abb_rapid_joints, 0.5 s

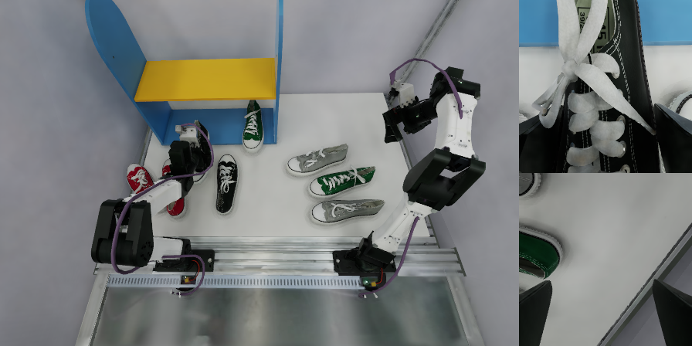R joints -23 112 115 -75 -22 -50, 398 -433 187, 39 23 -89, 50 -86 -1, 85. L joints -6 79 32 20 -6 -1, 383 284 93, 89 1 -45, 1 -100 0, 76. Camera -110 24 859, 47 3 -88, 0 -100 -3
T_ROB_R: MoveAbsJ [-23.4,112.4,114.7,-74.6,-22.0,-50.2], vmax, fine, tool0;
T_ROB_R: g_MoveTo 85.1;
T_ROB_L: MoveAbsJ [-5.8,79.4,32.0,20.4,-5.7,-1.4], vmax, fine, tool0;
T_ROB_L: g_MoveTo 76.4;

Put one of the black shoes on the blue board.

T_ROB_R: g_MoveTo 86.1;
T_ROB_L: MoveAbsJ [-4.3,105.4,47.4,32.9,-3.4,-0.3], vmax, fine, tool0;
T_ROB_L: g_MoveTo 35.7;
